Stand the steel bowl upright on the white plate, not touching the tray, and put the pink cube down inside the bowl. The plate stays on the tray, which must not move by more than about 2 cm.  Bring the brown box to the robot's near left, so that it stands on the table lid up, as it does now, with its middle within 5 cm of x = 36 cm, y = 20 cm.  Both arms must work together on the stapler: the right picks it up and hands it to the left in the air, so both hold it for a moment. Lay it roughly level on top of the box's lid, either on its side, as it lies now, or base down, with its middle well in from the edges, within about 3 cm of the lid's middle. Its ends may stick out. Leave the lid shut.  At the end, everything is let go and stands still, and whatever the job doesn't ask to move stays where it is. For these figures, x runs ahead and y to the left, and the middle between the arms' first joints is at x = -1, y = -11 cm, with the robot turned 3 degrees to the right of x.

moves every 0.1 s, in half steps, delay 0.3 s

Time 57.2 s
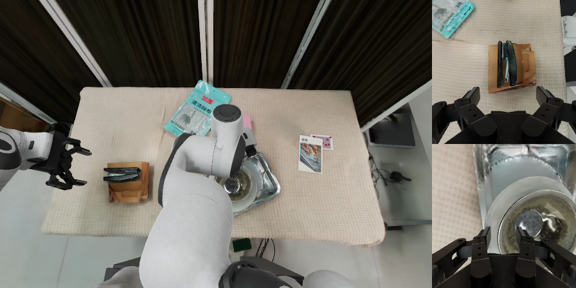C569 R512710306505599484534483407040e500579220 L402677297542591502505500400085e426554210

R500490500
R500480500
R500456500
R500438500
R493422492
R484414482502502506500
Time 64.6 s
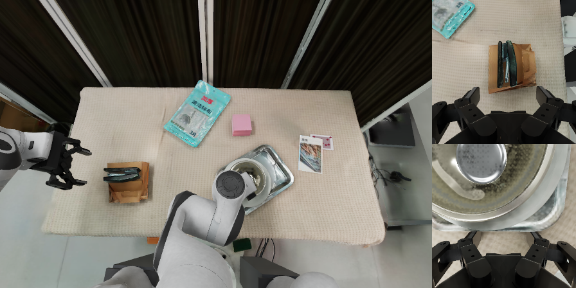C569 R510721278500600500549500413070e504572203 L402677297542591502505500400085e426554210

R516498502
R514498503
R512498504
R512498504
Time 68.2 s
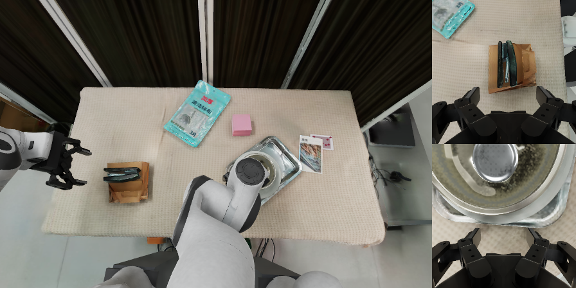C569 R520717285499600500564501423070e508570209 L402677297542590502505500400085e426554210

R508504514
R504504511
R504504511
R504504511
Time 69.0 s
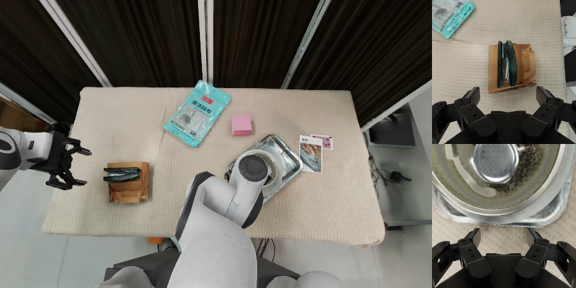C569 R522716287499600500564501423070e508570210 L402677297542590502505500400085e426554210

hold
hold
hold
hold
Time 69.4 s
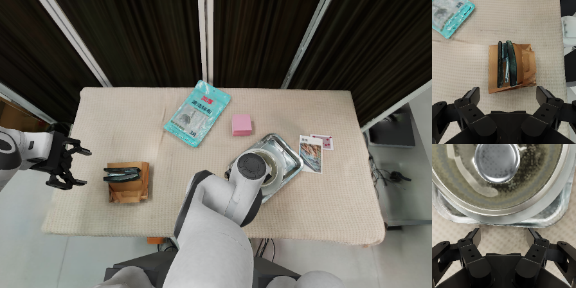C569 R522717288500600500565500424070e507571211 L402677297542590502505500400085e426554210

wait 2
R494494496
R491492495
R492488501
R493486505
R498486512
R505488517
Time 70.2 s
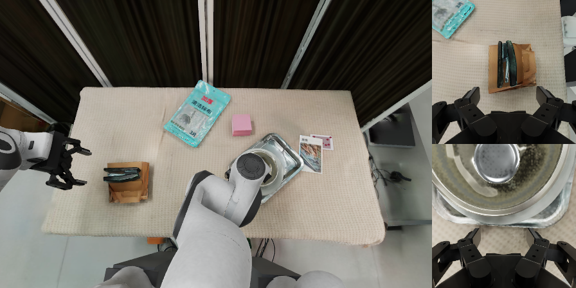C569 R523717288501600500565499424070e506571210 L402677297542590502505500400085e426554210

R506492515
R510494515
R513494516
R516496518
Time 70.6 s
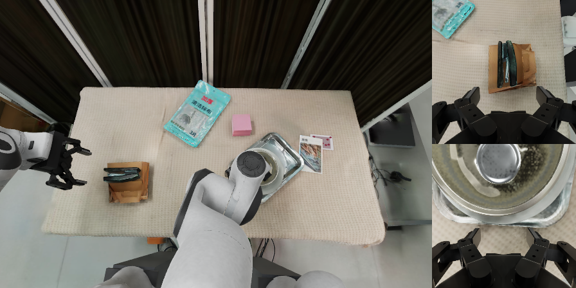C569 R523716289501600500565499424070e506571211 L402677297542590502505500400085e426554210

R512496515
R514496514
R515498516
R514498514
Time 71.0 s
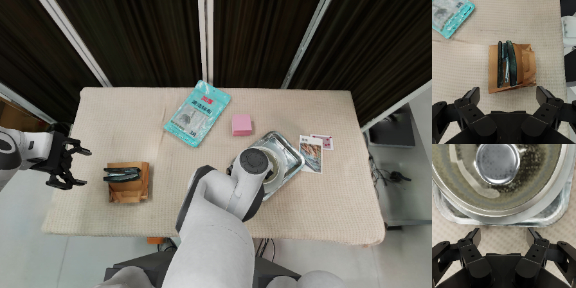C569 R524716291500600500563500422070e506571212 L402677297542590502505500400085e426554210

R511498511
R507498506
hold
hold
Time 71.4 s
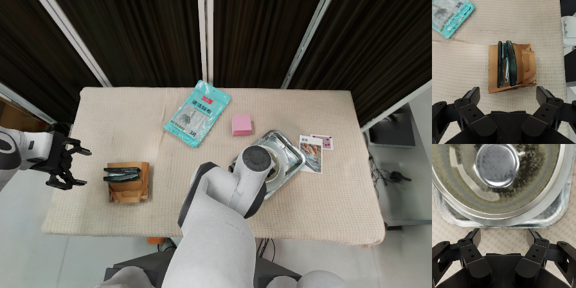C569 R526716293500600500563500422070e506572213 L402677297542590502505500400085e426554210

hold
hold
hold
hold
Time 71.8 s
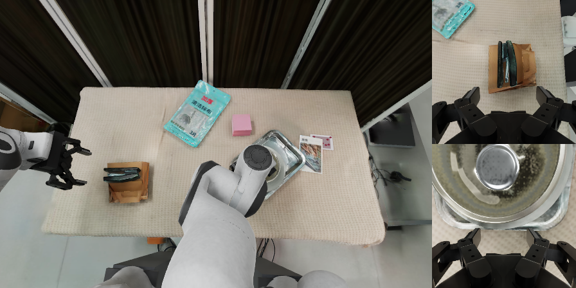C569 R526716293501600500563500423070e506572214 L402677297542590502505500400085e426554210

hold
R501496502
R501494502
R500492500
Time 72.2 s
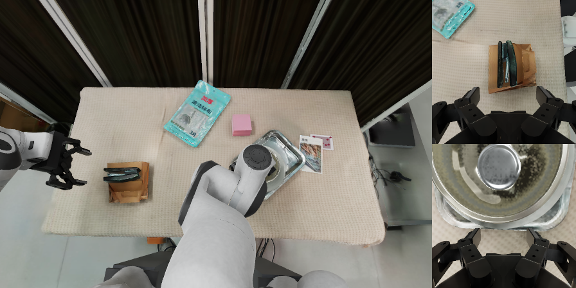C569 R526716293501600500564499424070e506572214 L402677297542590502505500400085e426554210

R499492498
R500494500
R501496504
R505498507
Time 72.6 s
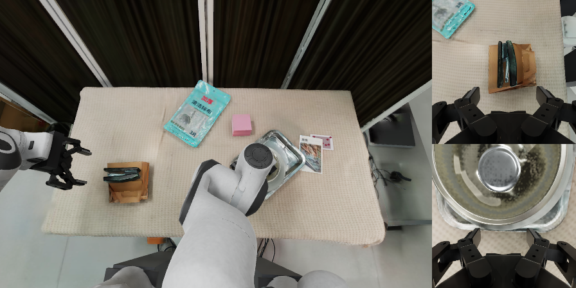C569 R527715294501600500565499424070e506572214 L402677297542590502505500400085e426554210

R508498510
R508500510
R511500511
R511502513
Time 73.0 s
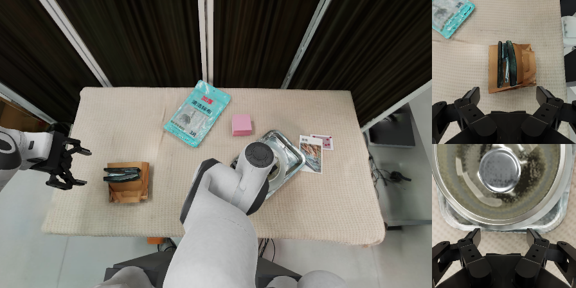C569 R527715295501600500565499424070e506572214 L402677297542590502505500400085e426554210

R508502510
R505502507
hold
hold
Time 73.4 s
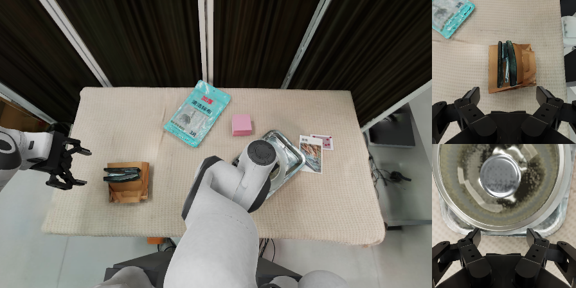C569 R529714296501600500564500424070e506572215 L402677297542590502505500400085e426554210

hold
hold
hold
hold
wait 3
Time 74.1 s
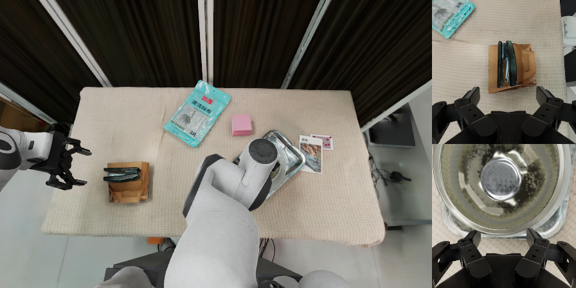C569 R529715297500600500564500424070e506572215 L402677297542590502505500400085e426554210

hold
R494500496
R488500492
R482500488
R478498483
R478500483
R483502485
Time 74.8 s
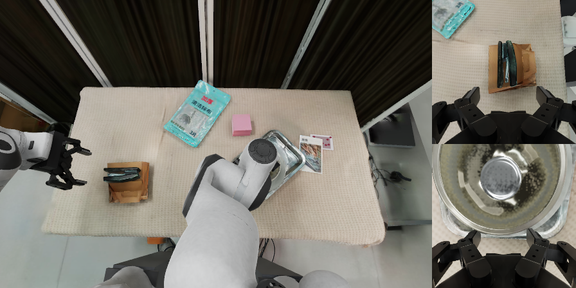C569 R529715296500600499565499424070e506572216 L402677297542590502505500400085e426554210

R488504485
R490506487
R494506491
R498506494
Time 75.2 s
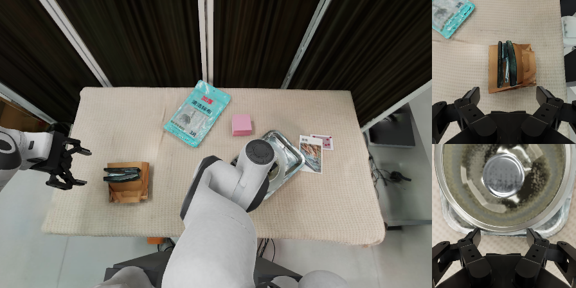C569 R527715296500600499566499425070e506572215 L402677297542590502505500400085e426554210

R504506499
R508506503
R508506503
R511506506
R514506507
R511506506
R510506505
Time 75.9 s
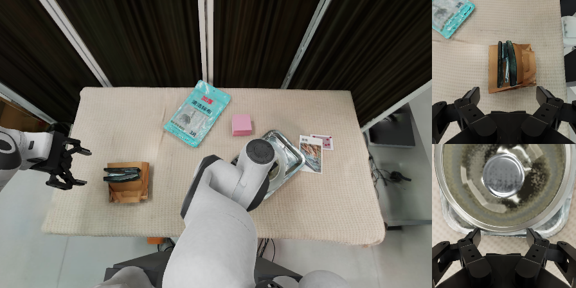C569 R528715296500600499565499424070e506572215 L402677297542590502505500400085e426554210

R509506501
R508506499
R506506498
R506506498
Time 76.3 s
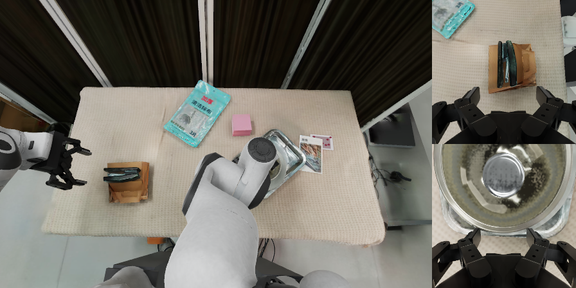C569 R528715298500600500564500424070e506573216 L402677297542590502505500400085e426554210

R506506498
R507506497
R506496498
R505488496
R502468495
R502446493
R500426494
R496414489
R497424499496504501470
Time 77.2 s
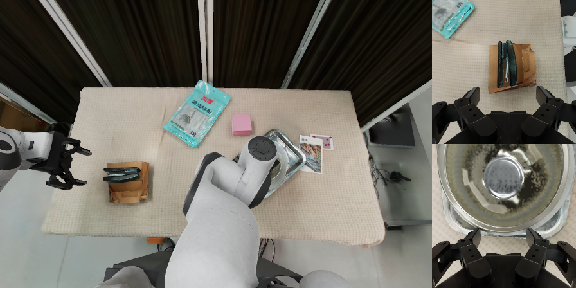C569 R529713298501600500566499424070e506572215 L402677297542590502505500400085e426554210

R500438511494504500470
R508462536488504498473
R513476561487504494483
R516486578486504493492
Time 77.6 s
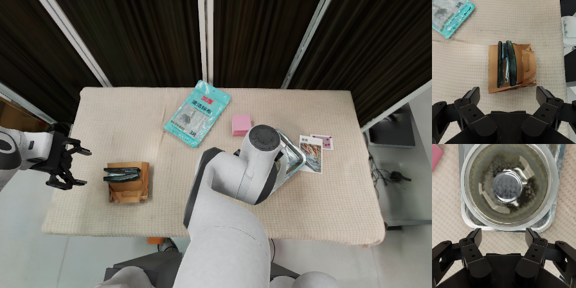C569 R530701301503600500567498425062e508570209 L402677297542590502505500400085e426554210

R516494580488504492500
R513498570488504492500
R505500545493504492500
R501504536494502491500
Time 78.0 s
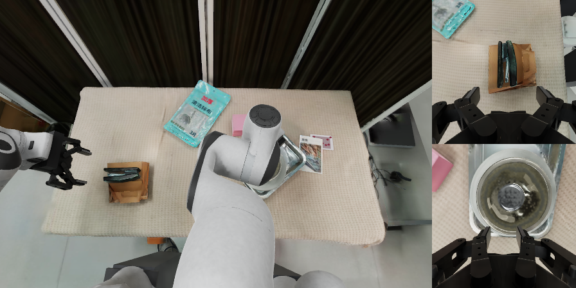C569 R532698309505600495567493426040e508571214 L402677297542590502505500400085e426554210

R499506530495502493500
R498508529495502493500
R500506528496504495500
R501504525496504495500
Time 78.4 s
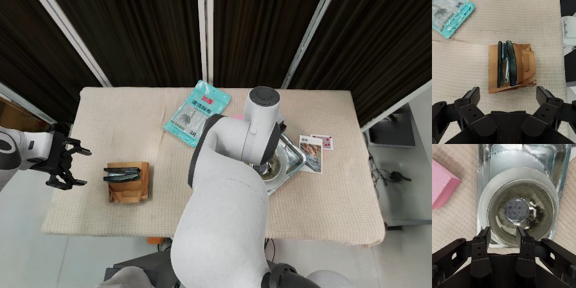C569 R534698317508599491567488427040e506574222 L402677297542590502505500400085e426554210

R498502518497504497500
R497504514
R496508512
R496510512499502496500
